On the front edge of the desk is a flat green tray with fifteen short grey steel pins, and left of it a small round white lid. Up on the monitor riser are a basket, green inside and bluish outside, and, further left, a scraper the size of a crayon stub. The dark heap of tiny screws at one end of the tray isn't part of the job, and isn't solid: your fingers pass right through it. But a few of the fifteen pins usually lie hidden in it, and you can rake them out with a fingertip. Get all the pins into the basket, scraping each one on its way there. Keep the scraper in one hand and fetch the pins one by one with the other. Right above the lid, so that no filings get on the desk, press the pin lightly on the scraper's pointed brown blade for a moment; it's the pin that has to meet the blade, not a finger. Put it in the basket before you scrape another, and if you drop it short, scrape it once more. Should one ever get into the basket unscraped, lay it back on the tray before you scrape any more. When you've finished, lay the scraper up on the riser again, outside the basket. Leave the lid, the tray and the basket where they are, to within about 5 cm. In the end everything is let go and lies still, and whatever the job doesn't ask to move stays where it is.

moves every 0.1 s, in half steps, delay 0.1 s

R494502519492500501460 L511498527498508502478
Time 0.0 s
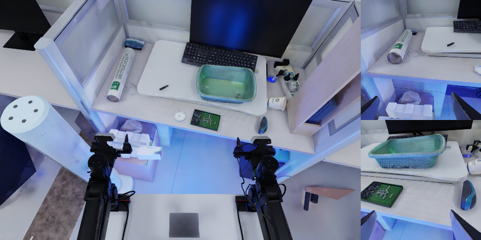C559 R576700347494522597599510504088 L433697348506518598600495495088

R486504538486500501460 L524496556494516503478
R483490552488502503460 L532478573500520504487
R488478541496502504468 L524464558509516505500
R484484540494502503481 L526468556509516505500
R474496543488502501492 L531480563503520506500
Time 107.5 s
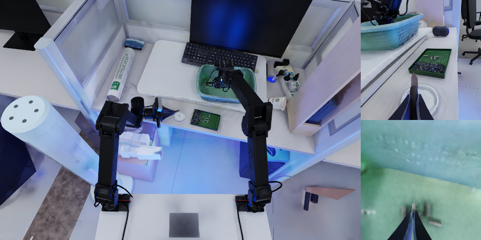C559 R555715435497582557600499507004 L494722393599509515514507401011

hold
hold
R498496502500498500514
R498494502500498500510
R492454477511510505507
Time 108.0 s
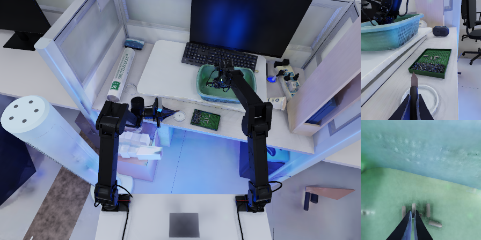C559 R555715436496582557600499508013 L494722393599509515514507401011

R485418449521520510500
R477388432532526515500
R471384429538526516500
R479424428529522513500
R485450435523518510500
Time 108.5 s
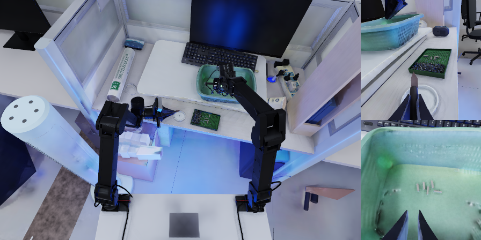C559 R550697419499570571600507494013 L494722393599509515514507401011

R488462437519514510500
R492470457515510507500
R487484455513510507500
R488498443513510505500
R483502431513510507500
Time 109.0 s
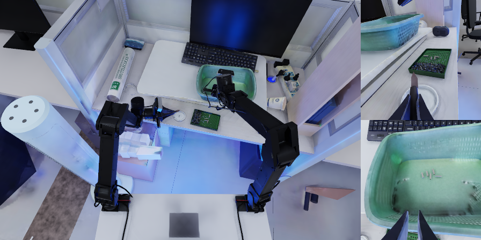C559 R547693404502564577599512488013 L494722393599509515514507401011

R490494457513508505500
R493520473506510501500
R494548477502512498500
R493566473500512496500
R494546483500510498500
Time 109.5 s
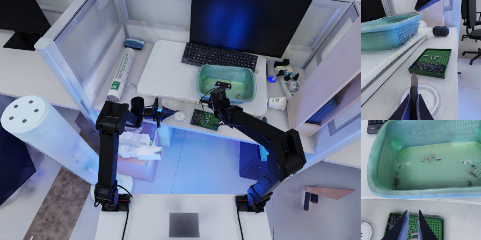C559 R543701395506561579598512483013 L494722393599509515514507401011

R497546492500510496500
R498558496497510494500
R497576492495510490500
R499556494497508492500
R500542498499506494500
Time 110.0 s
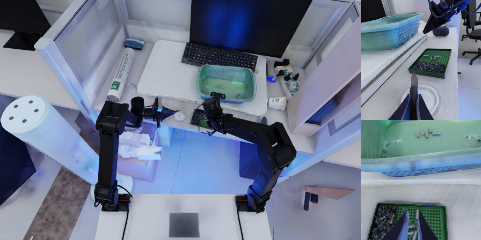C559 R542715392513564576597507478013 L494722393599509515514507401011

R500536500497506494500
R500538496497506494500
R500532498497504494500
R502524500500504496500
R502520500500504496500
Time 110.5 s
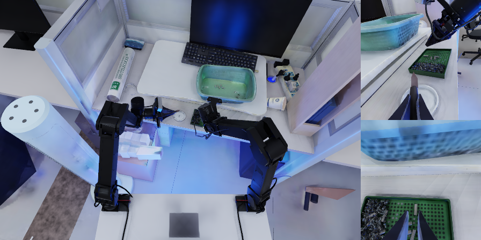C559 R542723392516565574597503476013 L494722393599509515514507401011

R502516500
R502516498500504496500
R504516498500504496500
R502516498498504496500
R502510500
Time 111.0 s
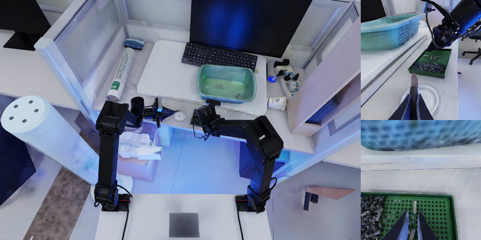C559 R541727391518566573597501476013 L494722393599509515514507401011

R504504500
R504502500
R504502500
R504502502
R504500502
R504500500
R504500500
R504500500
R504500500
R504500500
R504500500
hold
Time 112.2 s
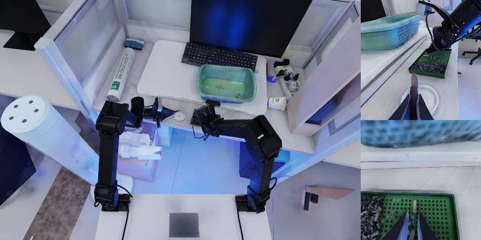C559 R541727391519566573597500475013 L494722393599509515514507401011

hold
hold
R502506502
R504512504498502496500
R505514508
R505512508
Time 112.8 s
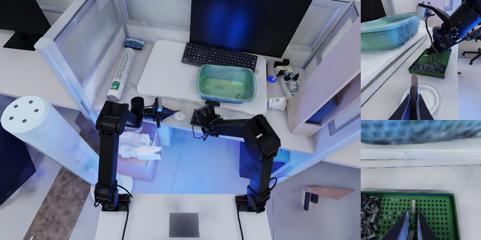C559 R541729392520567572597499474013 L494722393599509515514507401011

R505514508498502498500
R503512510
R505512508498502498500
R504512504
R504516500496500498500
